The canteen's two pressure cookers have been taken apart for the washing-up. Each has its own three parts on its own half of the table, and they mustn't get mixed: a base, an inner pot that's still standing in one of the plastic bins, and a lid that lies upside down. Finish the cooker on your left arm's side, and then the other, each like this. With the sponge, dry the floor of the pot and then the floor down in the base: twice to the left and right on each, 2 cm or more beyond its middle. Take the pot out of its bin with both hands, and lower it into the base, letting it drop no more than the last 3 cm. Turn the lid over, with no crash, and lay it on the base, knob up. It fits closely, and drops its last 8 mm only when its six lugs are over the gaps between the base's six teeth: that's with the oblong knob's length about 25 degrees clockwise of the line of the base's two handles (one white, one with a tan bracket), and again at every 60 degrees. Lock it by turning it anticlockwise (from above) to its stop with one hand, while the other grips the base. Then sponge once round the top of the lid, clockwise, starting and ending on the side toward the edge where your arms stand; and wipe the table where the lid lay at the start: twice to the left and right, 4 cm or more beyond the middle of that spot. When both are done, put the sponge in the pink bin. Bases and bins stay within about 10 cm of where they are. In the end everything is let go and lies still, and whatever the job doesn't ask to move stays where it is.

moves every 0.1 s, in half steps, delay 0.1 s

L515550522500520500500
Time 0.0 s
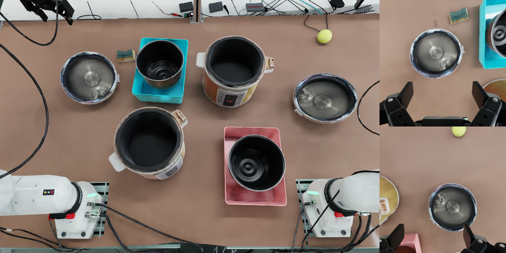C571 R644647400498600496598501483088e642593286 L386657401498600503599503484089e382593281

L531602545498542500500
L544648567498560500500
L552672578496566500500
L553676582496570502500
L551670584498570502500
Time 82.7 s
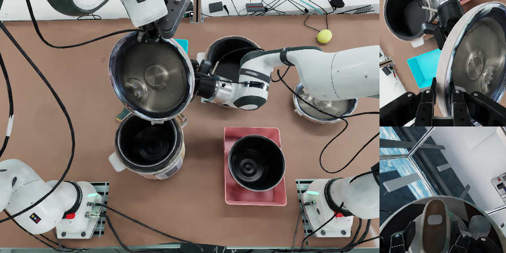C571 R476651347411456506460572444060e617603301 L482621355509598519459520411020e391591266

R504498498
R502498498
R502498496
hold
hold
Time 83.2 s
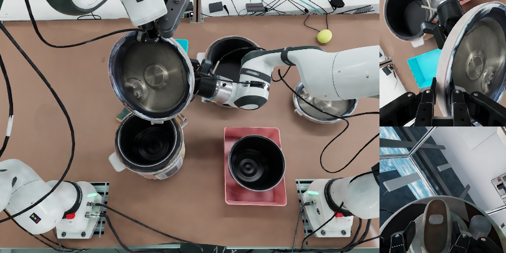C571 R476650347411456506460573444060e617603300 L482621355509598519459521411020e391591266

hold
hold
hold
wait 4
R492506506504498502500
R484510511510496506500
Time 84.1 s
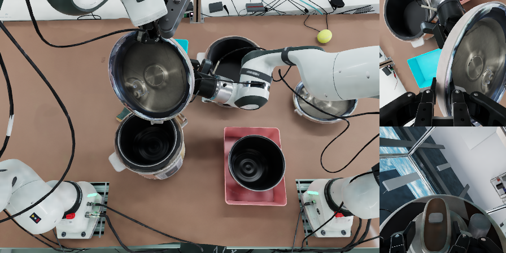C571 R477650347410456505461573444060e618603300 L482621355509598519459520411020e391591266

R486508516510498506500
R483508519506500508500
R481510517502502506500
R482510513
R482510511
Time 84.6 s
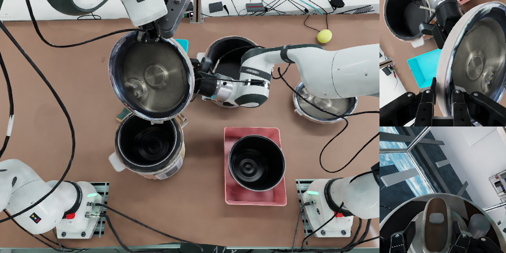C571 R477651347411455502461575446060e617604302 L482621355509598519459520411020e391591266

R484508511
R484508509
R486508506
R490504502
R494500498500498500460
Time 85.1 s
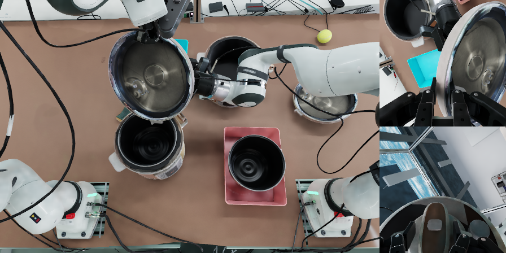C571 R475652349412453503459574447060e616606305 L482621355508598519459521411020e391591266

R500498498502498500460
R502496498502500500460
R504498498500500498460
R504498496500500498460
R504498496500500498460
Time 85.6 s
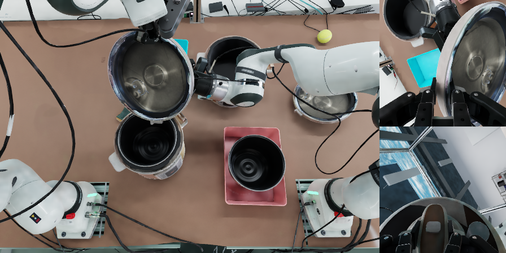C571 R474652349412453502459574447044e616606305 L482621355508598519459520411020e392591266

R504498496
R504498496
R504498496
R504498496
R504498496
R504498496
R502498496
R502500496
hold
L500502504
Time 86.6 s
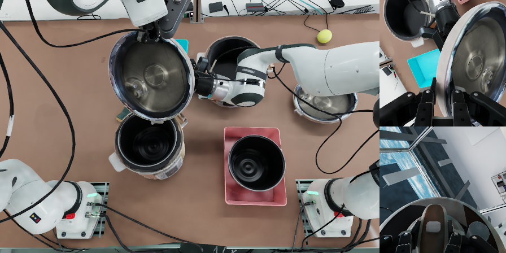C571 R475652349412453502459574447044e616606305 L482621355508598519459520411021e391591266

L500502504
L498502504
L498502504
L498502504
L498502504
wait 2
R498500498492500490490 L486502510492498488490
R496500498487500478490 L473502517487498476490
R498500498489502478490 L476500515489500478540
R498496496495502484490 L484498503495500482540
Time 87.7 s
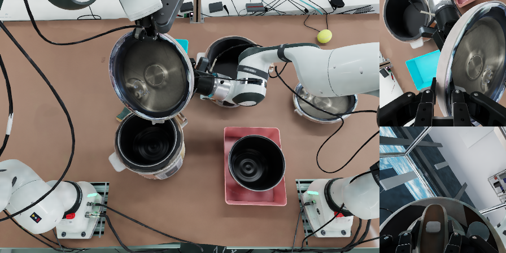C571 R475653350408460504465574442044e616604302 L480622358514598513461518410021e391591267

R498494488500500494490 L492496490500500490540
R498488486 L499502480500502494540
R496470492502498508490 L501514476498504498540
R494452504504500512490 L499526474494504502532
R496442514504500514490 L497532474494504502519
